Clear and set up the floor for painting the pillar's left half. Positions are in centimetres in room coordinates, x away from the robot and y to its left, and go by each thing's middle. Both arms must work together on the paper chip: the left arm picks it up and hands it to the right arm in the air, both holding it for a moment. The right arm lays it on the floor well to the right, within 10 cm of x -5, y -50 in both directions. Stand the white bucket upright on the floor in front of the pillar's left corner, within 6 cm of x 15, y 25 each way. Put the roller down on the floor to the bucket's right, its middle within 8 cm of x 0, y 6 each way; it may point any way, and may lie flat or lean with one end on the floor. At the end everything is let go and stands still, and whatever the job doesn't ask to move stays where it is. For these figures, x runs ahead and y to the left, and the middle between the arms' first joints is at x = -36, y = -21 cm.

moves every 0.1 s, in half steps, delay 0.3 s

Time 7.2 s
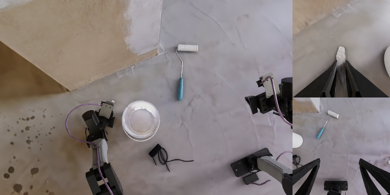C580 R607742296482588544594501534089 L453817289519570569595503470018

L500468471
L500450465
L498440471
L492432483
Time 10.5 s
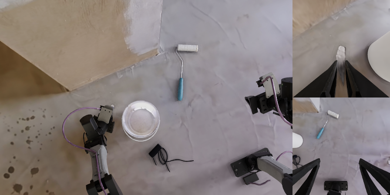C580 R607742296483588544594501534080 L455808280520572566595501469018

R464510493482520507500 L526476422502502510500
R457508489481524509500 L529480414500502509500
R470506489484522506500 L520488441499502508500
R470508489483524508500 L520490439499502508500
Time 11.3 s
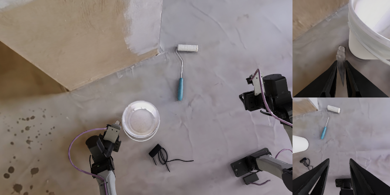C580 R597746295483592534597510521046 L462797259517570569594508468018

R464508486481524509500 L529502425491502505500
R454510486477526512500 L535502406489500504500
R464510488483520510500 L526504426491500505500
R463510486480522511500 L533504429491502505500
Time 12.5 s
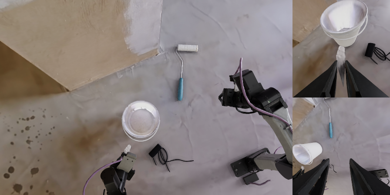C580 R577753293478596515596524487046 L478783232513568572591521464018

R455508482475516513500 L538504504488486508500
R443510481470518513500 L558490517491490509500
R456510481475512511500 L534486517497488507500
R456508481474512510500 L524484530499484506500
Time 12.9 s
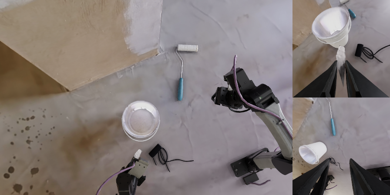C580 R570755292474596507593527476046 L488780228513569571589524460018

R454506480473514512500 L523484541500482509500
R445508480468514514500 L546478555502488510500
R456508481474510510500 L533484545504490506500
R456508481473510512500 L526484551506488507500
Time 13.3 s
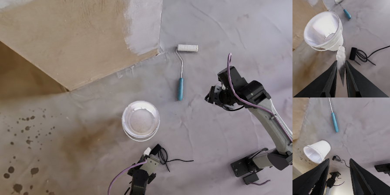C580 R564757291469595499590529467046 L498777231512571569587526458018

R454506480472512514500 L530478557508488506500
R444506479470514518500 L547474571508492508500
R453504483476510514500 L535482555507492505500
R451504483476510515500 L533482554507492505500
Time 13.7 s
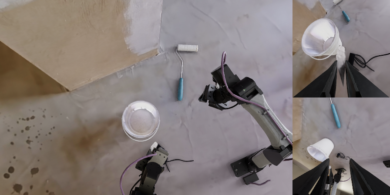C580 R557759290464593490586529457046 L505776237509573568586529458018

R448504484473510516500 L536482557507492505500
R442508483470512519500 L549480568506494507500
R453508483476508515500 L535488550504494506500
R452504474478508514500 L529490543504492506500
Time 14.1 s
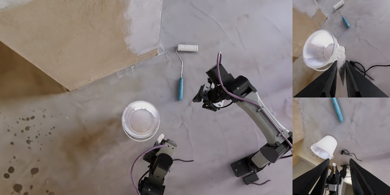C580 R551761289457589483581529449046 L512773246507572569585532458018

R454506465482506512500 L524492539504492506500
R455508458483504510500 L530494542504494506500
R461504461483504508500 L524500535501494507500
R468496468487504510500 L516504527499494506500
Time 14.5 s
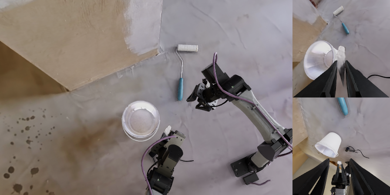C580 R544762288450584478576530442046 L520770254506571570584534459018

R478494475490504509500 L510504517499494506500
R484494473493502506500 L507506514499494506500
R486490472494500504500 L506510511498494505500
R485486469496498505500 L505510513498494505500
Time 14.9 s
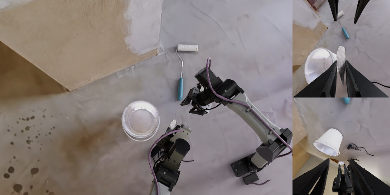C580 R538764285447581475574529439046 L524768260505570572584536459018

R488484468 L506510511498494505500
R490484467 L508510512498494505500
R492484468 L509510510498494505500
R496484474 L503512508498494505500
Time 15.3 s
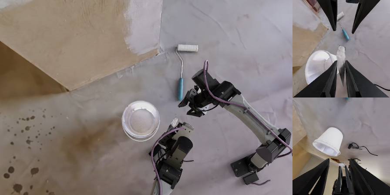C580 R536766283447580474573528438045 L526767262504569572584537459018

R498486479 L498514504498494505500
R501486483 L495514502498494504500
R502488481 L497514503498494504500
R504488482 L497514503498496504500
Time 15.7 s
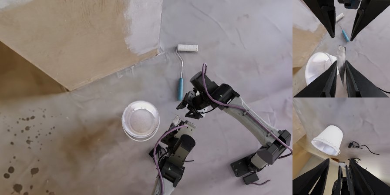C580 R534765281446580474573528438045 L528766263504569572583537459018

R504488482 L497514501
R503486484 L498508499
R501490487 L498504499
R502498490
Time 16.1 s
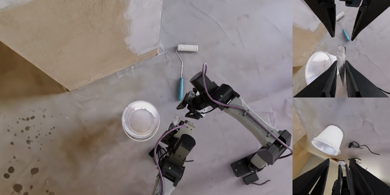C580 R534765280446580474573529437045 L527767264502570571584538460018

R502502495
hold
hold
hold
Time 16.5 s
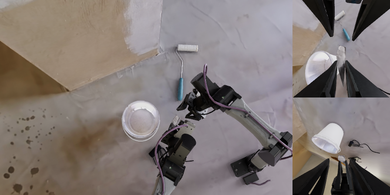C580 R534763279445579473573530438045 L527768264501570572584538461018

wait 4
R493508495
R485514489
R481518483
R479514488
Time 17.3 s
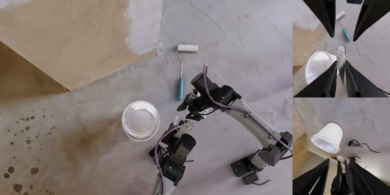C580 R534763279445579472573529438045 L527768264501570572584539461018

R482508496505502502500
R484504502505504502500
R484502502507504503500
R485506500507504503500
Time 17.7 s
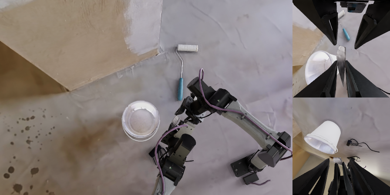C580 R533767275447579470574526438045 L527768264501570571584539461018

R487508501506502501500
R489504506506502501500
R491500509508502501500
R494500513508502501500
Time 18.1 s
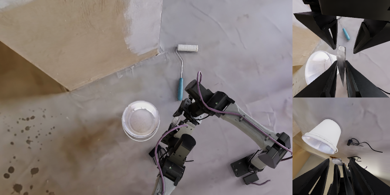C580 R531768273446579470574526437045 L527768264501570571584539461018

R497502512506502501500
R497502512506502501500
R498502510507502499495
R499502508504502500495
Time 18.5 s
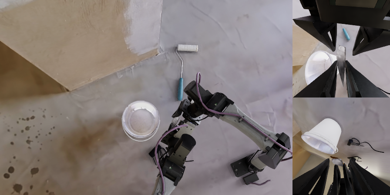C580 R530768272446578470573527438045 L527768264501570571584539461018

R499502506504502500490
R498500504503502499490
R499498502502500501490
R500496500500500500490
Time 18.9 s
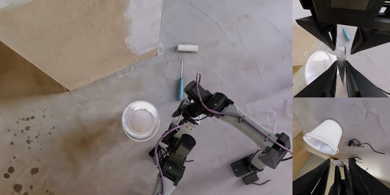C580 R529769273446579472573528438040 L527768264501570571584539461018

R500496500500500500490
R500496500500500500490
R500496500500500500490
R501496498500500500490
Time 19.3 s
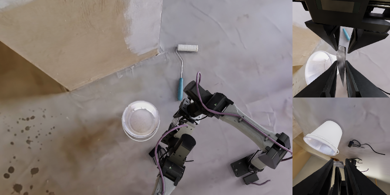C580 R529769274446580473573528437025 L527768264501570571584538461018

R501496498499500502495
R501496498499500502495
R501496498500500500495
R499496497499500502505
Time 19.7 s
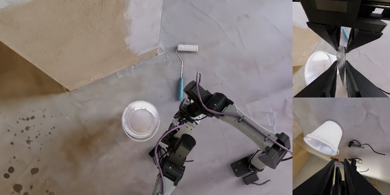C580 R529769274446580473573528437020 L527768264502570571584538461018

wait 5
L500500500500498500527
L500500500500498500527
L498500499500498500517
R499508502
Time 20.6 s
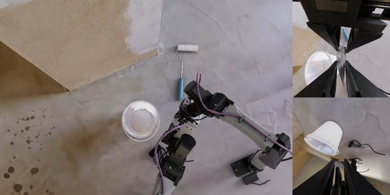C580 R529769274446580474572528437020 L527768264502570571584538461023

R499512502
R501512503
R513512519 L498486486500500500510
R525514533 L498474471500500500510
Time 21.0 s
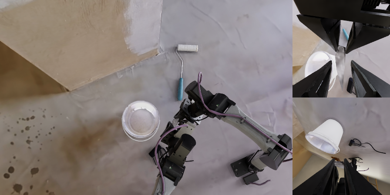C580 R529767273444579473572530437020 L527768264501570571584538461044

R545518551498496495500 L480470476495504496506
R560524566499492493500 L463466486494510489500
R558524563499490493500 L455470498493512486500
R562532547500480491500 L446486513489518484500
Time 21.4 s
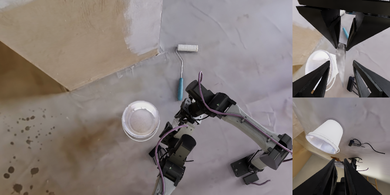C580 R531767275444578473572530437020 L527768262501571571583539460054

R564540533497472488500 L454498521487524485500
R567546527495470487500 L460502526486530483500
R572556525496466485500 L463502534487532481500
R579560520497464483500 L464504541485534480500
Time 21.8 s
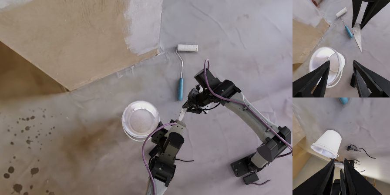C580 R540771285447580472575527439020 L517766263504574568585533459054

R574556515497464481500 L469504536487534481500
R578558517498462479500 L467504536485536480500
R581560520501460478500 L467504531485538480500
R580558518500462480500 L469504530487536481500
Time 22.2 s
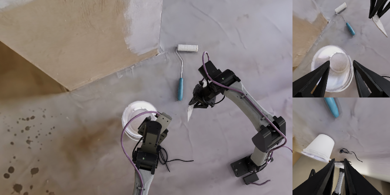C580 R549779289456582463583522449020 L506768269514578561584523451054

R584562518499462478500 L466506527484536482500
R586562518500460476500 L464508526482536481500
R580556518499462478500 L467504525482534481500
R583558519502462477500 L466508518482532481500
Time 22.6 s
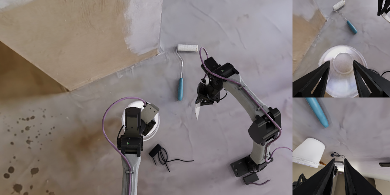C580 R559787292469585458592516464020 L496770277525582552580513441054

R588558519502462477500 L470510509480532480500
R584554518501464478500 L478508506482530481500
R582566517499466478500 L484508497484526482500
R579576513499466478500 L492506488483524484500
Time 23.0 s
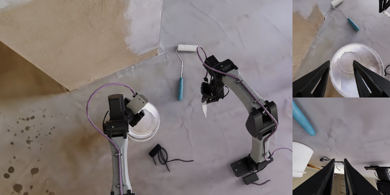C580 R569796296483588456597509479020 L486771285534584543574504433054

R567570508497472481500 L503500484485520485500
R555574505497478483500 L510496483491514485500
R541574505497484488500 L513498475491510485500
R532572501496488489500 L514496478493508486500
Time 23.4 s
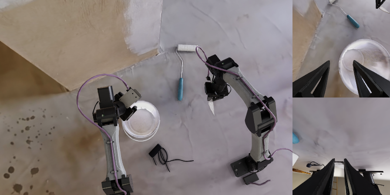C580 R578804299495590457600502494020 L480773289540585534568498427054

R527570499495492491500 L512494483497506488500
R523548497495494491500 L509492489499506488500
R522530499496496494500 L509492491499506488500
R521518496494496493500 L508492492500504491500
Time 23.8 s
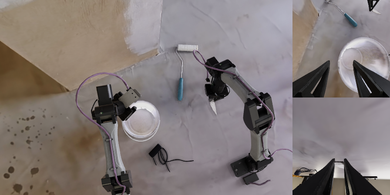C580 R582813300501590457600499500020 L480773288542586530566494425054

R523516493494498493500 L506494496501502494500
R524514491492498492522 L506498501
R525514489492498492522
R519510491492498492514
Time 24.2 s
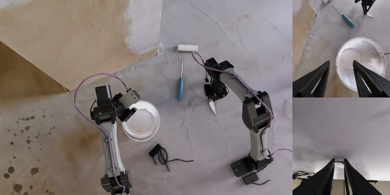C580 R581817301501591459600499502020 L480773287545584529564492424054

R516508489492498494500
R511506490493498495500
R508506492
R504486495
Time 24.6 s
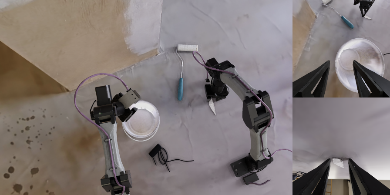C580 R583817300503591458600498502040 L481772287547583529564491423054

R502464496
R489438504507502499500
R474414515517504501500
R470414518521504503500
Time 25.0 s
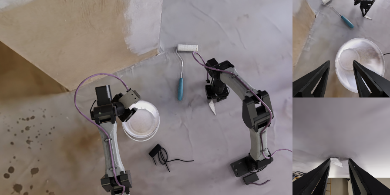C580 R584817299504590456600496503040 L481773287547583529564490423054

R451410526535506505500
R435414533546508505500
R421424539555510505513
R415434550560512507514
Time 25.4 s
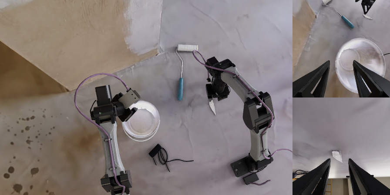C580 R583812300506591459600495502040 L481773287547583529564491423054

R415450554563514506508
R418460556563516506500
R419470558563518506500
R416474561567516508500
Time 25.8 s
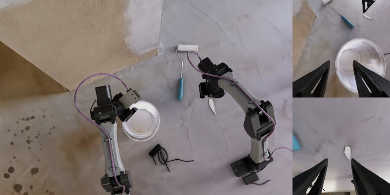C580 R573804304505598479600495500053 L481773287547583529564491423054

R417476564568516508500
R421474564566516509500
R431468561556514512500
R439466558552514512500
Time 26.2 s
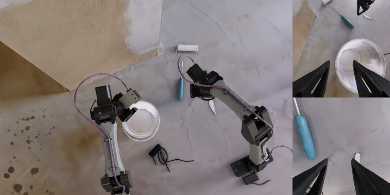C580 R563806309508600502600492496054 L481773287547583529564491423054

R449470552545512511500
R455478541539510511500
R459482534533508510500
R460482531529508508500
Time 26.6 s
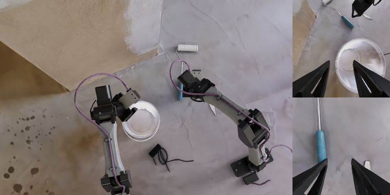C580 R555807314509597522599493491054 L481773287547583529564491423054

R466482528525506509500
R465486524523506508500
R465488524523506508500
R463488523523506508500
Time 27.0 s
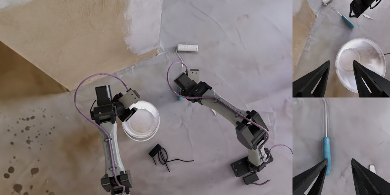C580 R552807317509594532599494489054 L481773287547584529564491423054

R467488520520504509500
R472486518516504507500
R477482516514504508500
R478482514514504508500
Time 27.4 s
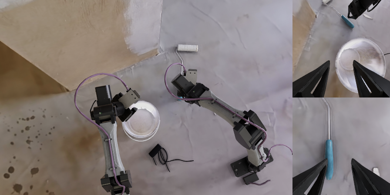C580 R550808319510592537599494487054 L481773287547584529564491423054

R477482512511504509500
R477482512511504509500
R481484509509502509500
R485484509508502506500
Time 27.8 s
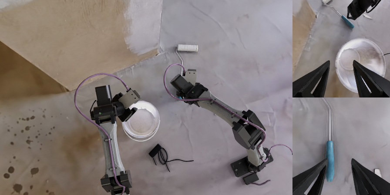C580 R550809319510591539599494487054 L481773287547584529564491423054

R492486508505502504500
R496488505
R498490504
R498490504
